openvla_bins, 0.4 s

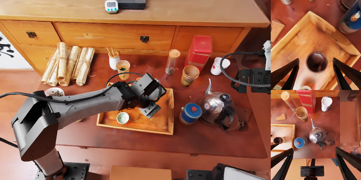R 367 -17 476, 3 7 100, 100 5 -3, 98. L 67 65 680, 41 20 89, 59 69 -43, 79. Camera 709, -1 -53 -85

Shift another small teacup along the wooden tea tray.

128 128 128 128 128 128 255 127 133 138 127 128 128 209
